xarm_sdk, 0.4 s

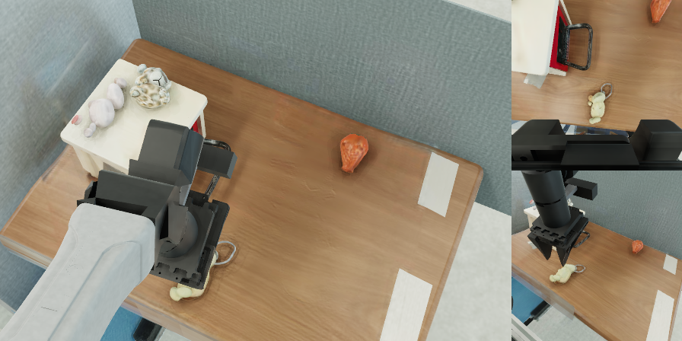R 194 34 93, 29 1 -96, 12 -99 3, 42. Camera 1 -162 846, 43 20 -88, 43 -90 0
arm.set_servo_cartesian([193.6, 33.6, 93.3, 178.4, -16.9, 7.2])
arm.set_gripper_position(487)

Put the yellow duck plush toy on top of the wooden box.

arm.set_servo_cartesian([194.9, 30.5, 91.0, 179.3, -18.9, 9.6])
arm.set_gripper_position(485)
